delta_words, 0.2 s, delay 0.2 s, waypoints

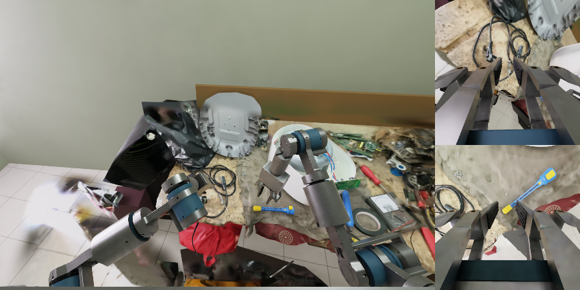R 189 718 459, 1 98 18, 71 12 -70, 37. L -37 667 464, 15 83 54, 81 -41 41, 23. Base. Camera 808, 0 68 73, 100 0 0

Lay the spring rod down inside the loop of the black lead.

R right 4 down 13 away 12 tipnear 4 cw 5 tipright 4 close 4 L right 0 cw 1 open 2
